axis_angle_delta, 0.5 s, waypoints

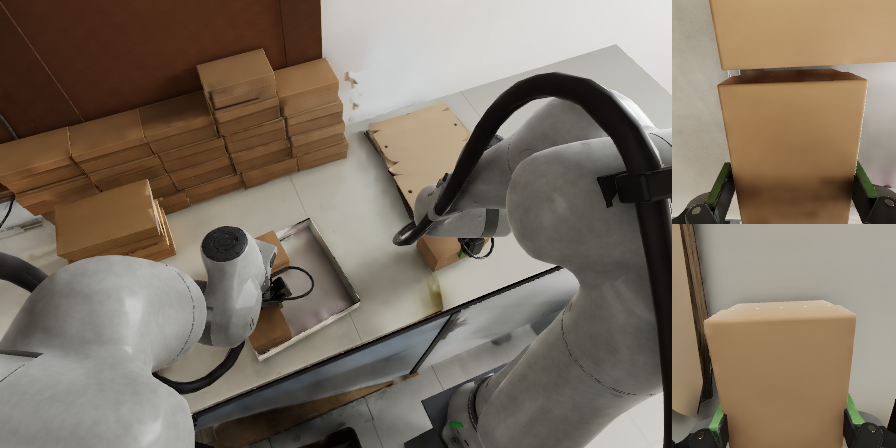R 368 -407 50, -2 -3 -100, -100 -7 3, 78. L 363 73 51, 1 0 -100, 11 -99 0, 86. Camera 13 35 975, 47 -19 -86, -37 -93 0

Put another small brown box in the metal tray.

right position: -0.1 0.9 2.6; rotation: 0.69 -0.71 -0.12 2.1; gripper: 7.9
left position: -0.9 0.4 2.6; rotation: 0.40 0.30 0.87 1.2; gripper: 8.6
